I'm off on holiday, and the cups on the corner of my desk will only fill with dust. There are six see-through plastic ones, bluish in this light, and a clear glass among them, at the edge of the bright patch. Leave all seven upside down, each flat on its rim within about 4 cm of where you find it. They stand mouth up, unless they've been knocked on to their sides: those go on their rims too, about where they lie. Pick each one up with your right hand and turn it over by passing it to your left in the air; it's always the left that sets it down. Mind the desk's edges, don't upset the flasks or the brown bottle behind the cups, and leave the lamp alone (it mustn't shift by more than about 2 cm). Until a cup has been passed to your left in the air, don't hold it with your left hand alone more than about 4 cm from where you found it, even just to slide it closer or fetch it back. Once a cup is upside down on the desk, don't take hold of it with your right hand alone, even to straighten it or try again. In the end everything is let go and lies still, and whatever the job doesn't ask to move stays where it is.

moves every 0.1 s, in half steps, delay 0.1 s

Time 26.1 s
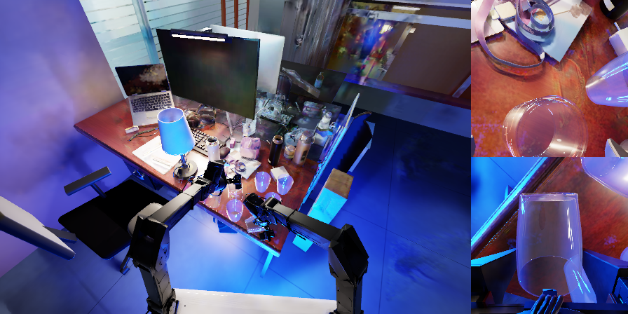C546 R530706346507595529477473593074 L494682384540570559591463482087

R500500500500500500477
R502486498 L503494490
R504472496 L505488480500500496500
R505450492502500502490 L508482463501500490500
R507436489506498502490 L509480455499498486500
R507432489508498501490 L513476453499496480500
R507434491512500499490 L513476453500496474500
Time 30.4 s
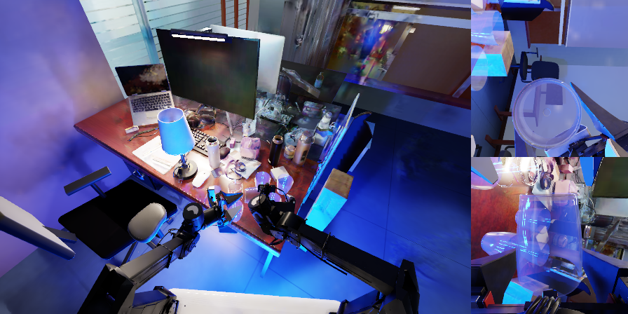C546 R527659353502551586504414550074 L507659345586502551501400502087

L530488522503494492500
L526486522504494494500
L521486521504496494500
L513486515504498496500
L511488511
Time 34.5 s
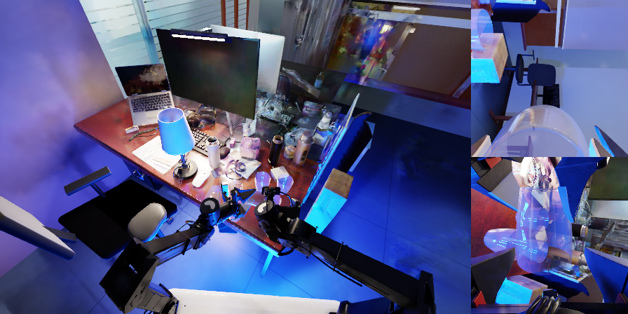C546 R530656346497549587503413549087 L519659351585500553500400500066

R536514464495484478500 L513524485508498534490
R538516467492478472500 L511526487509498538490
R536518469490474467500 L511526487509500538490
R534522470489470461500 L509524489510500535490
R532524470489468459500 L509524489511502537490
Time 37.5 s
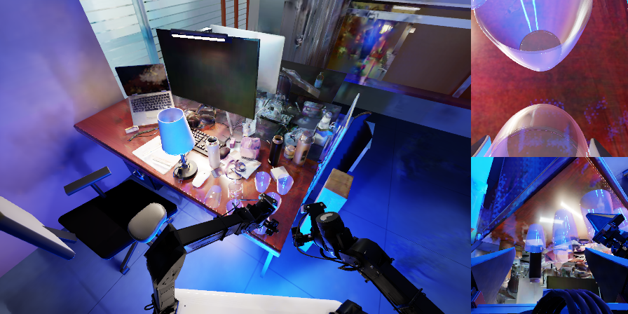C546 R562667324486575564402499480087 L529694345534582546581499441065

R503512490496490494500 L500516504
R503514490494494496500 L500516504
R503514490494498498500 L498514504
R501512490 L498508502
R499510492 L498504502
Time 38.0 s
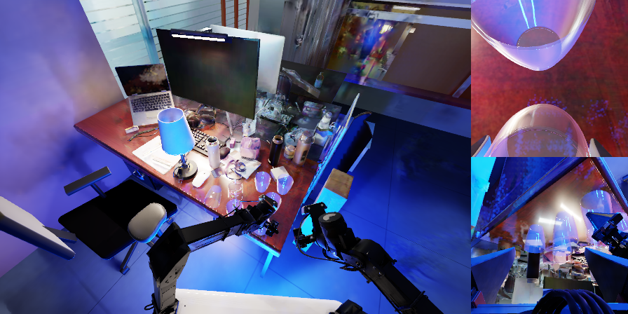C546 R563668324486576564403502477087 L530697345534582546581499441065

R497510492
R498510494 L498504500
R500510494 L498504500
R498508494 L498504500
R498506496 L498504500
L498502500
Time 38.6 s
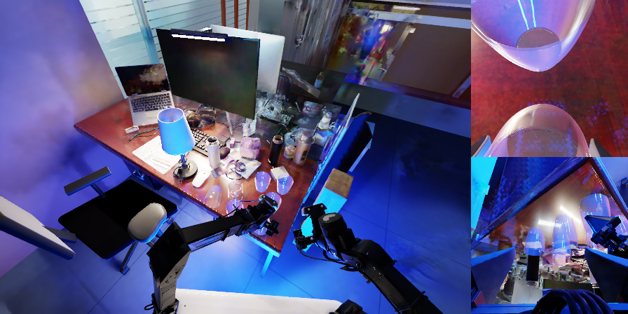C546 R563669323486577562403501476087 L530697345534582546581499441065

hold
hold
hold
hold
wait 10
L498500500500500500523
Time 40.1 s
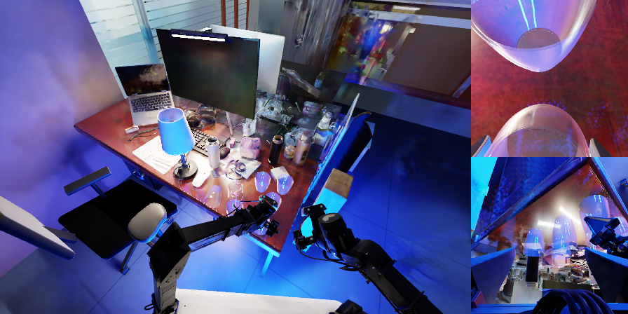C546 R563669323486577562403501476087 L530697345534582546581499442065

L498500500500500500523
L498484500500500500518
L502464500
R490496505500496500500 L490442497
R481492509500494500500 L476424494502498494500
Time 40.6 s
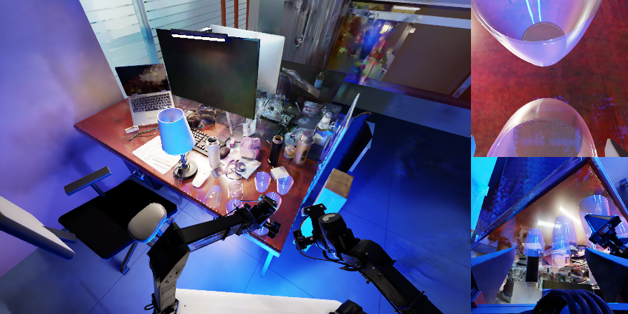C546 R563669323486577562403501476087 L528696345531583545582501442087

R482490507 L482442497502498494500
R469494514502492502500 L472454494502498494500
R453500521502488502500 L457456487500496494500
R461500519504490502500 L465460490500496494500
R457498521504490504500 L463464488499496492500
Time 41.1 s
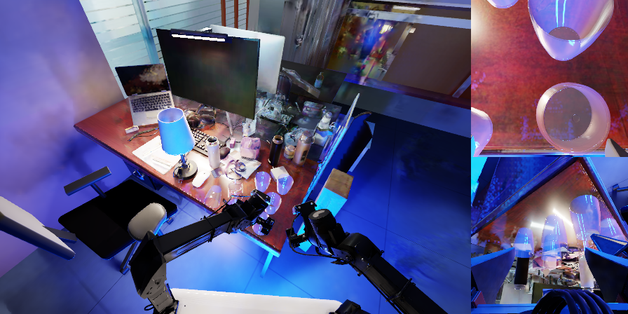C546 R556670325482578559405501470087 L520684343531582548583500445087

R448500526504490504500 L451468483497494492500
R438504530504488502500 L441460484499492488500
R436504530504488502500 L443460484499492484500
R438504530504490504500 L445468484497490484500
R438504530504490504500 L447470484497490484500
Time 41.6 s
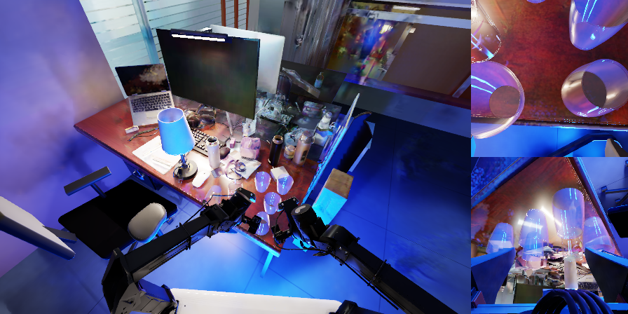C546 R542674331476578557408501460087 L504676340532581549587495452087

R438502530504492504500 L451474483499490482500
R436504530504492504500 L451474485499490482500
R438504528504492502500 L455476487499490482500
R440504528504492502500 L457478487499490482500
R444502528504494502500 L459480487499490482500
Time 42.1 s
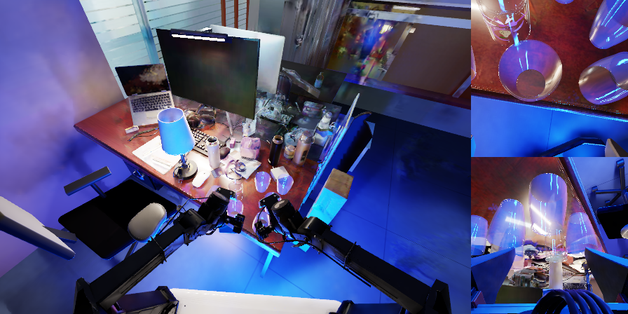C546 R529677336472578555411501454087 L492672337535578552591486460087

R448504528504494504500 L463480486501490482500
R452502525504496504500 L465482488501490484500
R451502523504496502500 L467482488501490484500
R453500521504496502500 L469482490501490484500
R459500521504496502500 L473484490503490482500
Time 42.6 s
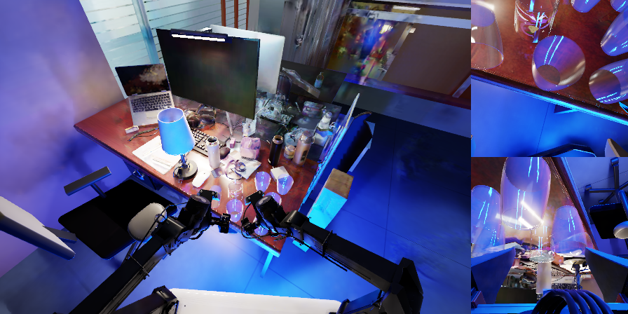C546 R517680341469578554414500450087 L481668335536574556593478470087

R463500521 L477486492503492482500
R465498520504498502500 L480484493503492482500
R467498518 L484484495503492484500
R471498516502498502500 L486486495505494486500
R483496511 L494490496503498490500
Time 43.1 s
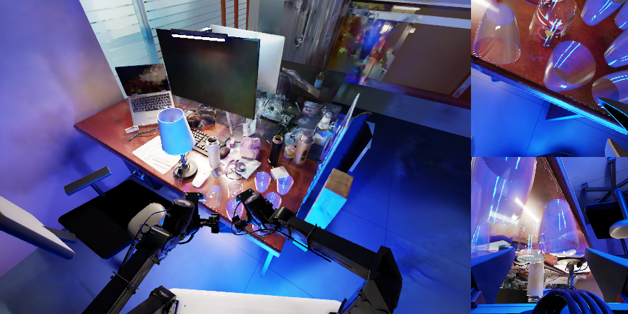C546 R509682345467578554415500447087 L474666333538570561593469478087

R485494509 L496488498503498490500
R483494509 L496488498503498490500
R484496507 L498488498503498490500
R484496507504498502500 L498490498503498490500
R485494509 L496490498503498490500
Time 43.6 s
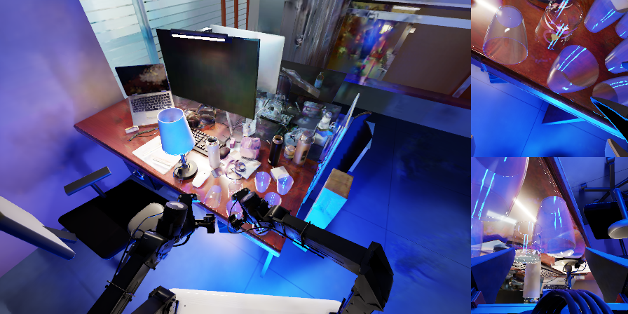C546 R506683346467578553415500447087 L470665332538568563592465482087

R487492509 L500490500503500492500
R489492509 L502490500504500494500
R489492509 L500490500502500494500
R490494507 L500490500
R494492504 L506492500
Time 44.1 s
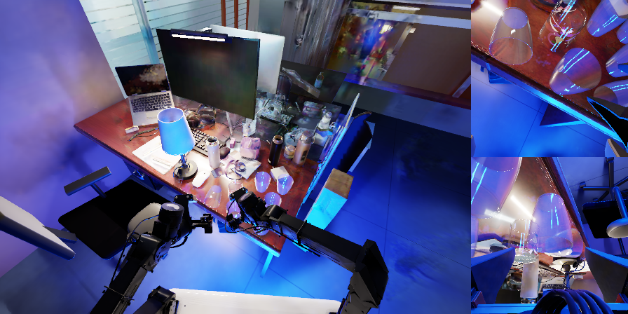C546 R504684347466578553416500446087 L468665331537567564592463485087

R496490504 L508490501504504496500
R498490506 L508490501504504496500
R498490506 L508488501504502496500
R498490506 L508488501504502496500
R498492504 L506490502
R500496502 L504492502
L504494502
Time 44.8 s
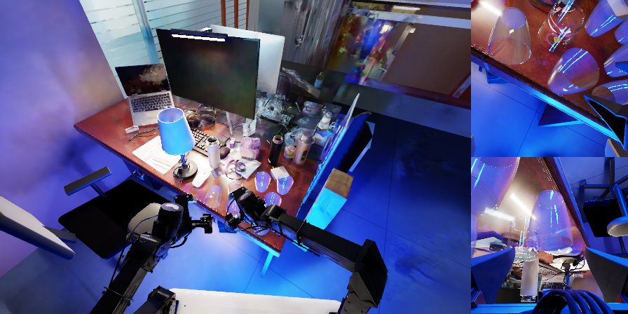C546 R503683348466577554416500446087 L469665331539566564591463484087

L502496502
hold
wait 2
R496508506
R493516511
R489526517
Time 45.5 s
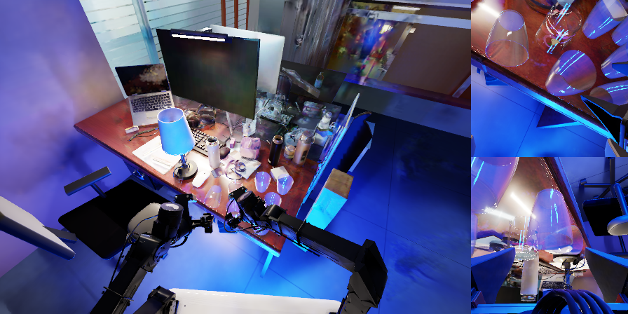C546 R503683348466576555416500446087 L469664332539565565591462483087

R487530521
R486530523
R485528521
R485526519
R485524517
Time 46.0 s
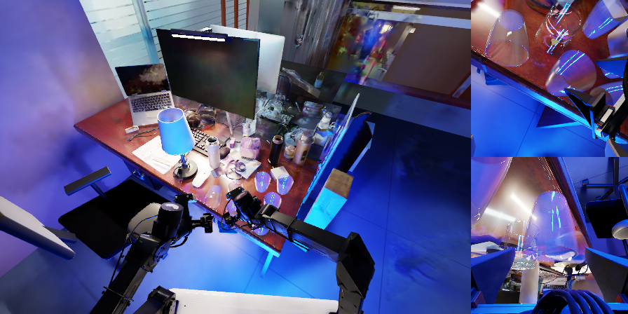C546 R501690353467577555415501447087 L469664332539565565591462483087

R491516511
R493512509
R493512509
R492514507
R492514507
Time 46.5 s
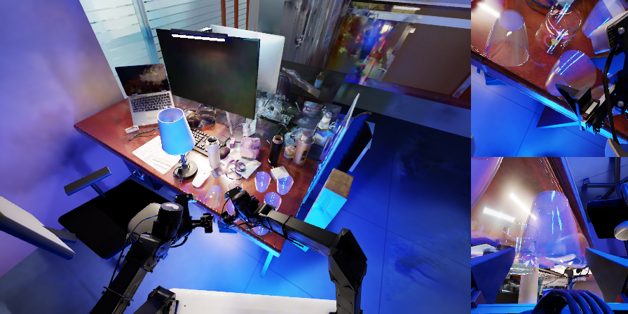C546 R499693356466576555415501447087 L469664332539565565591462483087

R491512509
R494510506
R494510504
R494510504
R496510502
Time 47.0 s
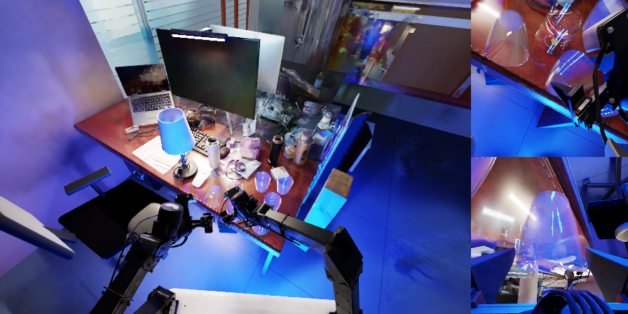C546 R498695357466576555415501447087 L469664332539565565591462483087

R498506500
R498504500
R498504500
R498504500
R498504500
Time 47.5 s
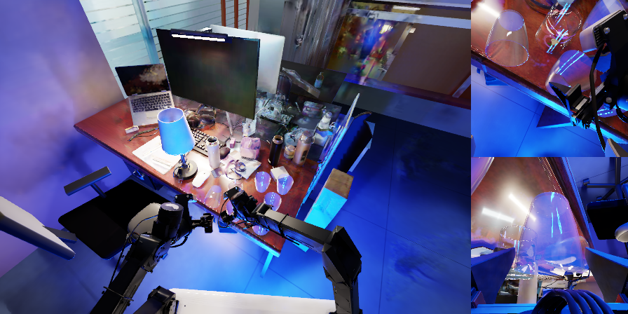C546 R498696357466577555415501447087 L469664332539565565591462483087

hold
hold
hold
R500500500500500500463
R500500500500500500463
R500500500500500500476
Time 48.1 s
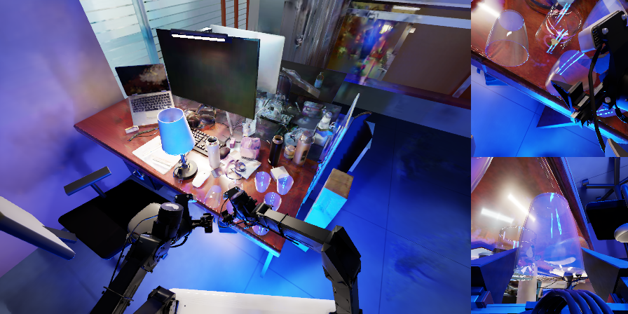C546 R497696357466577554416500446074 L469664332539565565591462483087

R500500500500500500478
R500500500498500500478
R500500500498500500478
R502490498 L500492500500500498500
R502480498 L502482500
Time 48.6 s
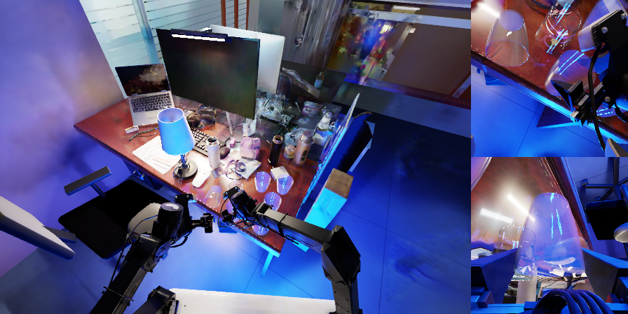C546 R497696357466577554416500446073 L469664332539565565591462483087

R502462500501504508490 L508480501499498492500
R502446500499508516490 L512482503499498488500
R504436500498514526490 L519486507499498484500
R504438500496518534490 L523484510501498480500
R508444499497520538490 L525488510500496476500
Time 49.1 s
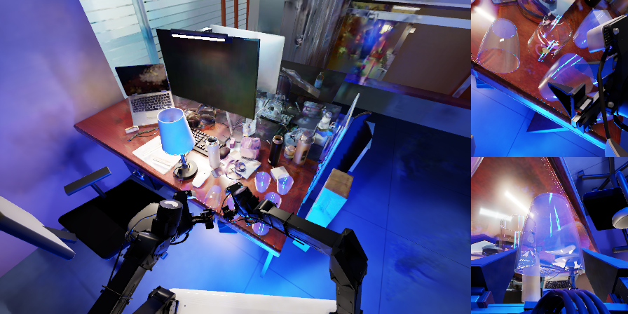C546 R498687357461574555414491451073 L471659333542562566588455485087

R508446499495520540490 L525492510500494474500
R508446501495520542490 L525496510500494470500
R510448501495520544490 L527496512500494466500
R512450501495520544490 L527494512500494464500
R514452501495518544490 L527494512500494464500
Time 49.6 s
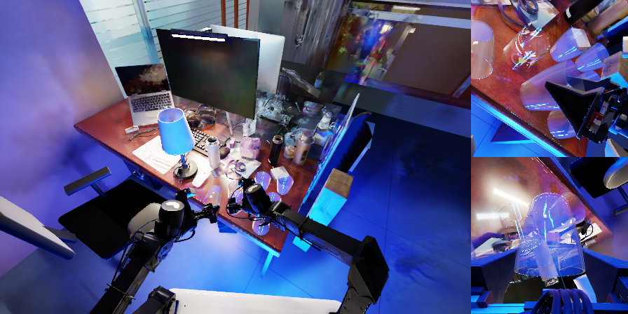C546 R501677357450563559413463466073 L477658336551551569577437490087

R514452501495516544490 L527494512500496464500
R514454501493516547490 L527494512500498464500
R516456501493516547490 L529494514499498462500
R516458501493514547490 L529496514497500462500
R516458501495512546490 L529496512497500462500
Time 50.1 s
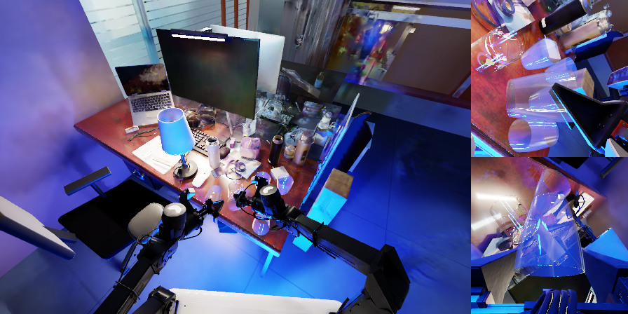C546 R506669357440549563426435480073 L483657340560536571557418493087

R514460499495510546490 L527494512497502462500
R514462499495510544490 L527494512497502462500
R514462499495508544490 L527494512495504462500
R516464499495506544490 L527496512496506464500
R514466499495504544490 L529496510496508464500
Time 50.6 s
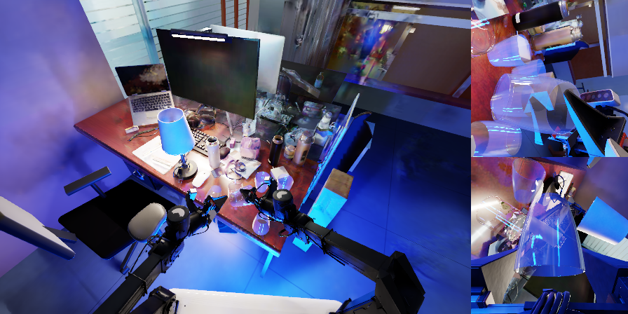C546 R510664357432532566450414491073 L489658343568520570532405496087

R514468499495502544490 L527494510496508466500
R512470499495500542490 L525494508498508470500
R506474498498500530490 L516494503499506480500
R504474498498500528490 L514496501499506484500
R506480498498498530490 L514498503499506486500
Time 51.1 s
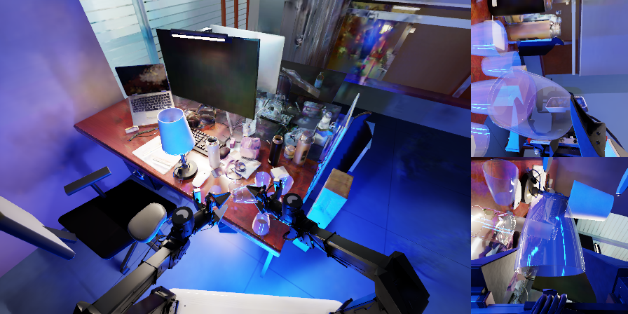C546 R514661357428517567475403497073 L494657346574507567511401499087

R506482498498498526490 L514502503499506488500
R506484500498498524490 L512500501499506488500
R506484498498496526490 L514500501497506488500
R506486498497496522490 L514500501497506492500
R506486498499498516490 L512500501500504494500
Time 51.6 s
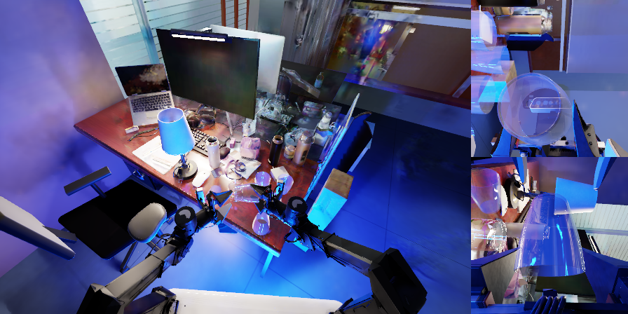C546 R515658357425505566494400501073 L497658347576502565502400501087

R506488498501500510490 L508498499
R502494498 L502496498
R500494498
R500492498
R500494500
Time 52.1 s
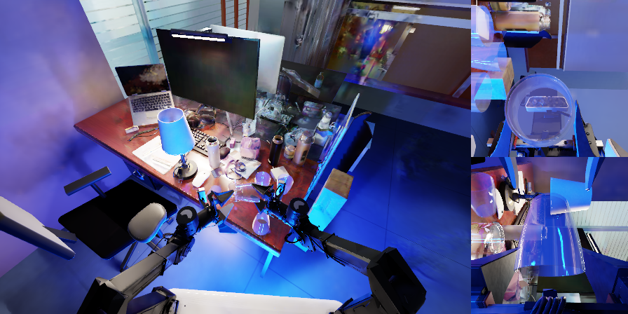C546 R516658357425502566499400502073 L498658348577500564500400501087

R500494500
R500494498
hold
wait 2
L509500509
L517500519500502500500
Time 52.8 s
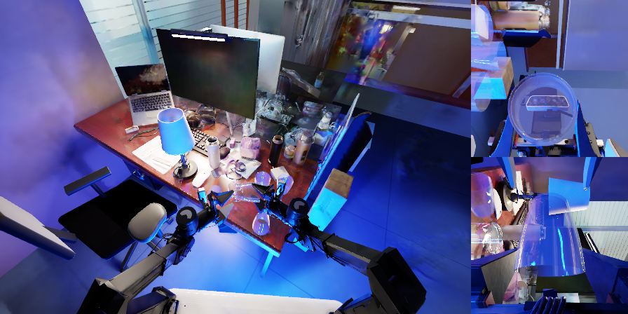C546 R516657357425501566500400501073 L498658348577500564500400501087

L524498524
L528494524502504500500
L528494522
L523496520
L515496515
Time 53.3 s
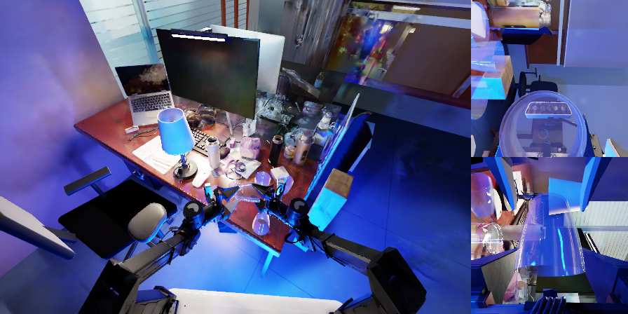C546 R516657357425501566500400501073 L503658352579501562500400501087

L513496513
L513496513
L511498511
L511496511
L513496513
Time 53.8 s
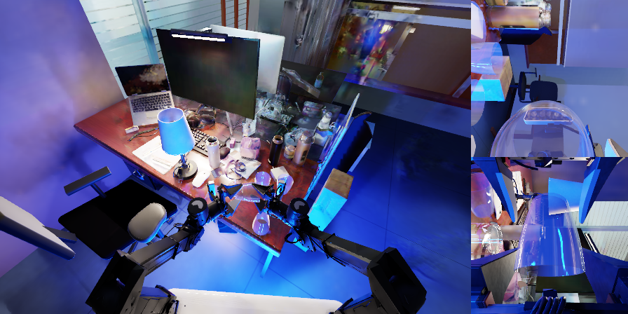C546 R516657357425501566500400501073 L507658355579501562500400501087

L509496509
L507498508
L509498509
L507498508
L504496506
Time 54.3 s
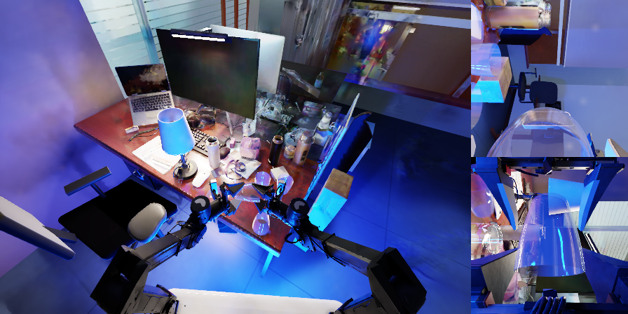C546 R516657357425501566500400501073 L508658356579501562500400501087

L502496504
L502498504
hold
hold
L500498502500500500460
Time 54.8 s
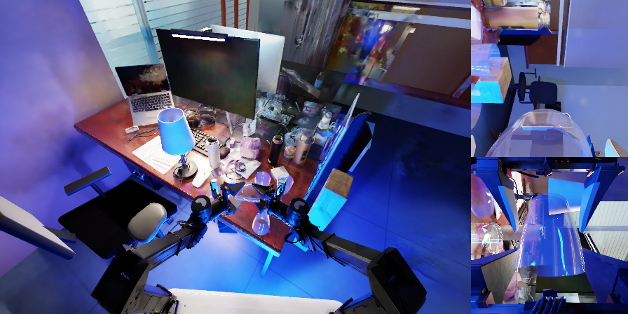C546 R516657357425501566500400501073 L509658357579500562500400501087

L500500500500500500460
L500500500500500500471
L500502500500500500481
L500502500500500500481
L500500500500500500481
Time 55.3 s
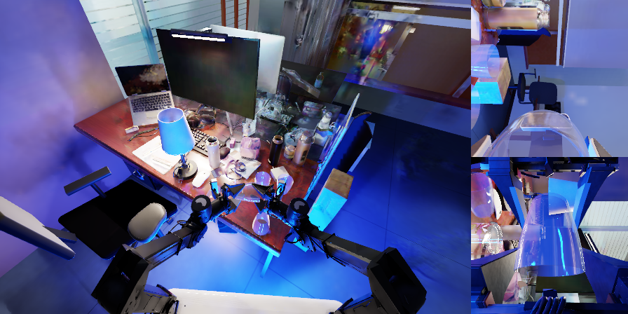C546 R516657357425501566500400501073 L509658357578500562500400500065

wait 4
R500500500500500500515
R502500500500500500515
R506502496500500500513
R509504491
R519504485 L500498500
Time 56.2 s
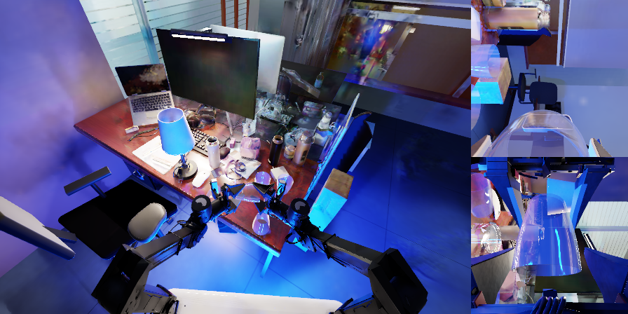C546 R516656356424500566500400500087 L509658357578500562500400501065

R525504480500502498500 L500494502
R528504476498504498500 L497492508503498510490
R530502474496506496500 L495488514505494518490
R532502476493510492500 L493502515510492527490
R533506478491512489500 L493520513512492533490
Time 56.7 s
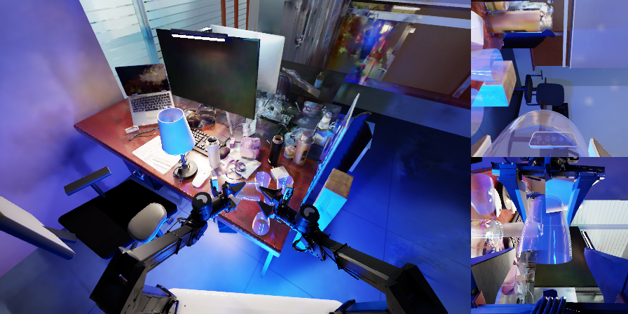C546 R523654350426500567500400500087 L508657359577506564509400498065

R533510482487516485500 L497532508511496539490
R533514482483518481500 L496528506513498539490
R531516480480520475500 L498526504513500539490
R529516480480520471500 L498526502513500539490
R531516482480520465500 L498526502513502541490
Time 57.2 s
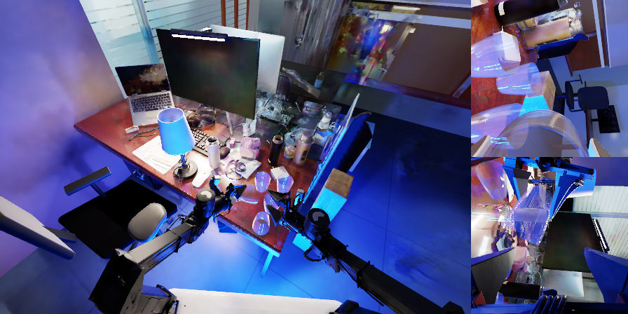C546 R530653345435513575490401509087 L507664360572522566536407491065

R531520482479520463500 L496528502513504541490
R531522482479518459500 L498528502511506541490
R533522482479516457500 L498532502511508543490
R533524482483516455500 L498532502511510543490
R533526480483514455500 L498532502509510543490
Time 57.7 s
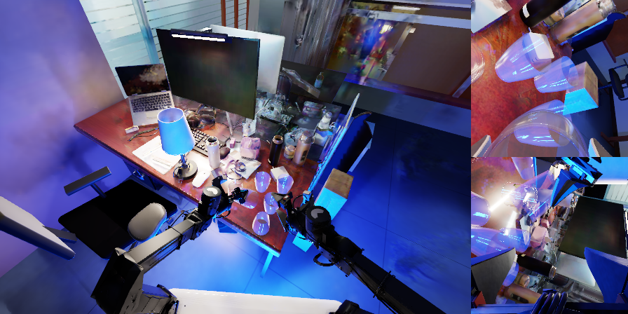C546 R536653340452538579468408524087 L507671361565538565563425481065

R531528480485512453500 L498532502509512543490
R529528484487510451500 L498532500509512543490
R527532486489510449500 L498532500509514541490
R527532486490508449500 L498530500509516541490
R523532488493506450500 L498530500507518542490
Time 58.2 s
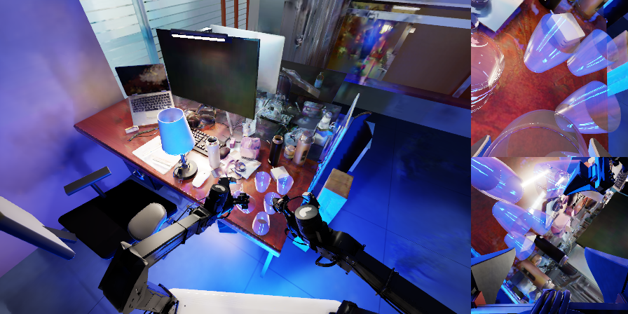C546 R540656337473557578442426534087 L507678361557554562581451469065

R522530493493506452500 L496530500507518542490
R520528495495504458500 L496530498505520542490
R518526495498504464500 L496530498505520542490
R516524497498502470500 L496530498505522540490
R514522497498502474500 L496530498505522540490
